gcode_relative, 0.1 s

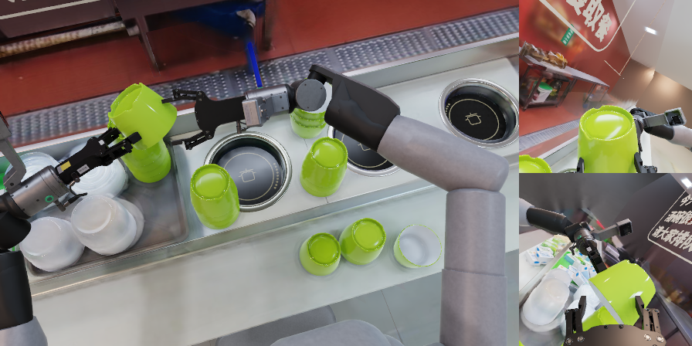R 534 113 433, 7 100 0, 81 -5 59, 70. L 541 202 423, 38 -92 0, -77 -32 55, 70. Camera 121 76 1047, 39 -12 -91, -30 -96 0

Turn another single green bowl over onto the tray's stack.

T1 G91 G1 X5.0 Y3.0 Z-2.1 A-0.7 B2.3 C0.6 S69.6
T2 G91 G1 X4.6 Y2.9 Z-2.4 A1.6 B-1.3 C0.7 S70.4
